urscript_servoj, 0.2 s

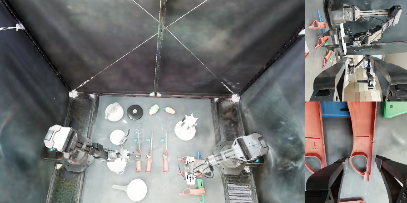R joints 18 5 42 2 47 -160, -94 -202 16, -2 -7 -100, -100 6 1, 46. L joints -11 4 64 -12 -68 -83, -36 60 177, 1 -100 0, -1 0 100, 37. Camera -206 45 1264, 42 -2 -91, 2 -100 3
servoj([0.3094, 0.0870, 0.7309, 0.0361, 0.8176, -2.7974]) # right
rq_move(66) # right
servoj([-0.1864, 0.0646, 1.1256, -0.2165, -1.1864, -1.4493]) # left
rq_move(103) # left

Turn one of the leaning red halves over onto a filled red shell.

servoj([0.3075, 0.0878, 0.7309, 0.0373, 0.8185, -2.7973]) # right
rq_move(130) # right
rq_move(99) # left
